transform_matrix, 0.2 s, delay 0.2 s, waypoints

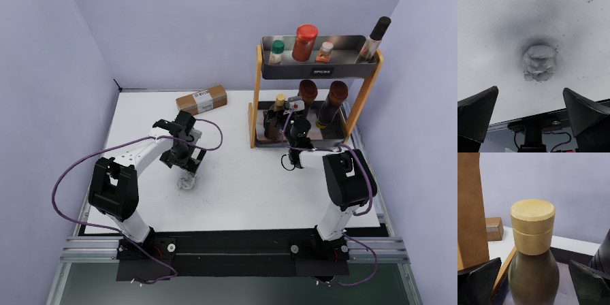R 498 -172 175, 96 28 4, 28 -96 0, 94. L 277 193 87, 15 -6 -99, -39 -92 0, 95. Camera -161 19 949, 51 0 -86, 0 -100 0
right matrix: -0.035 0.282 0.959 0.498 -0.014 -0.959 0.282 -0.172 0.999 -0.003 0.038 0.175; gripper: 0.094
left matrix: 0.909 -0.387 0.155 0.277 -0.382 -0.922 -0.062 0.193 0.167 -0.002 -0.986 0.087; gripper: 0.095

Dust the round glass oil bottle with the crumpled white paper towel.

right matrix: 0.021 0.290 0.957 0.479 0.008 -0.957 0.290 -0.178 1.000 0.001 -0.022 0.173; gripper: 0.095
left matrix: 0.909 -0.393 0.141 0.269 -0.388 -0.920 -0.064 0.196 0.155 0.003 -0.988 0.133
